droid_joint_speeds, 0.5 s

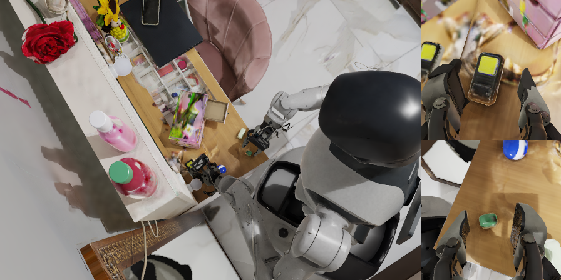R joints -86 -60 54 -100 -79 -40 18, 274 13 47, 16 83 -53, 98 -19 0, 51. L joints 81 -58 -47 -98 69 28 -23, 436 175 48, 82 -10 -57, -24 -95 -18, 60. Camera 285 322 1508, 10 -18 -98, -88 -48 0

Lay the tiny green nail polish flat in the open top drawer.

[0.09, 0.05, -0.13, 0.10, 0.00, 0.09, -0.11, 0.58, 0.00, 0.00, 0.00, 0.00, 0.00, 0.00, 0.00, 0.50]
